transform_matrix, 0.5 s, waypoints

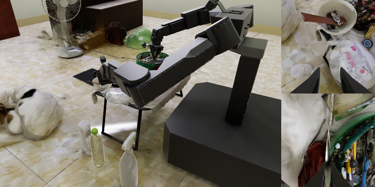R 489 -196 109, 5 12 -99, 79 -61 -4, 7. L 517 290 127, 53 -36 -77, -56 -83 0, 32. Camera -177 1059 675, 45 -73 -52, -85 -53 0
right matrix: 0.608 0.793 0.047 0.489 0.785 -0.608 0.119 -0.196 0.123 -0.035 -0.992 0.109; gripper: 0.007
left matrix: 0.636 -0.562 0.529 0.517 -0.431 -0.827 -0.362 0.290 0.641 0.002 -0.768 0.127; gripper: 0.032

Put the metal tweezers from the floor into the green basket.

right matrix: 0.537 0.841 0.068 0.541 0.833 -0.542 0.115 -0.273 0.134 -0.005 -0.991 0.067; gripper: 0.000
left matrix: 0.637 -0.561 0.529 0.517 -0.431 -0.828 -0.359 0.290 0.639 0.001 -0.769 0.127; gripper: 0.033
